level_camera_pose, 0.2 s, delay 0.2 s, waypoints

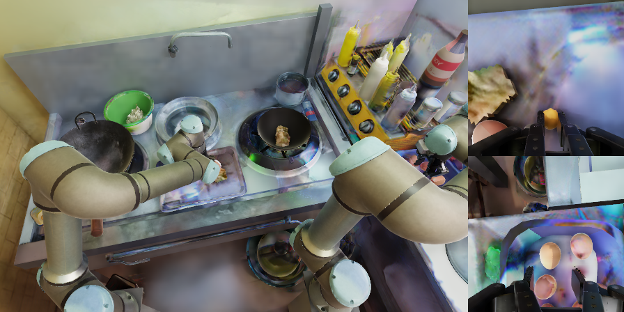R 668 882 534, 0 100 0, -9 0 100, 47. L -170 1057 649, -1 100 -1, -99 -1 -13, 17. Camera 1085, -2 83 56, 100 2 0
R667720384500600500491500600047 L457764412499600499401499487017

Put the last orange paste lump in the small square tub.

L458764412499600499401499487017
